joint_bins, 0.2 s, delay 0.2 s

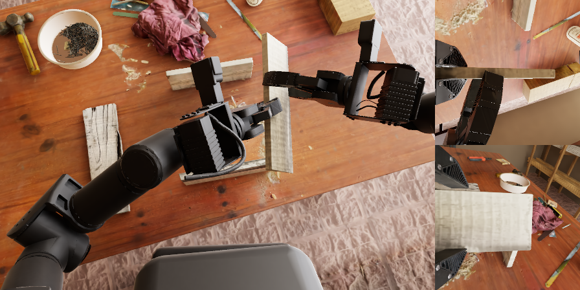R joints -26 -54 22 -104 -137 51 -35, 472 -117 186, 36 73 -58, 7 -64 -76, 83. L joints -30 22 -47 -124 111 19 71, 421 -104 199, 53 -57 -63, -5 -76 64, 15. Camera 150 -1 868, 27 2 -96, 0 -100 -2

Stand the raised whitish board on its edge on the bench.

129 128 128 127 128 128 129 255 128 128 128 128 128 128 128 0
